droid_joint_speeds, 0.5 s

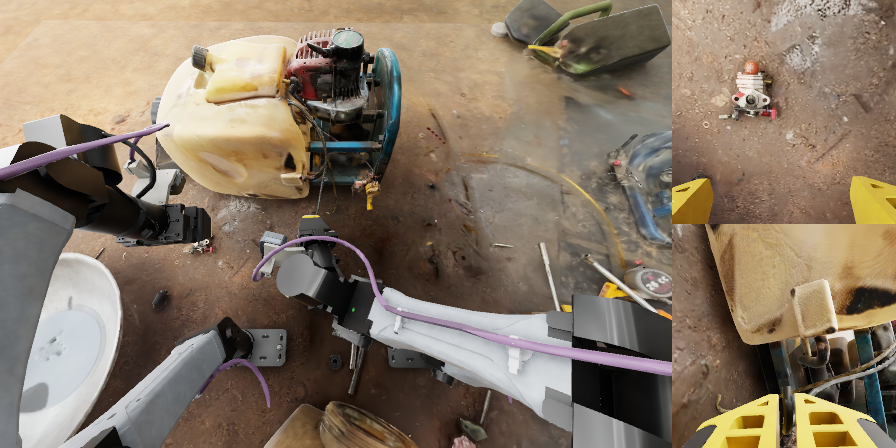R joints 67 84 28 30 47 -53, 244 63 132, 91 29 -30, 36 -20 91, 4. L joints 23 69 61 -70 1 17, 210 298 160, 21 7 -97, 12 -99 -5, 67. Camera 57 2 557, 39 0 -92, 1 -100 0

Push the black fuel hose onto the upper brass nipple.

[-0.11, -0.14, 0.08, -0.32, -0.26, 0.28, 1.00, 0.26, 0.13, -0.24, 0.34, 0.09, 0.21, 0.28]
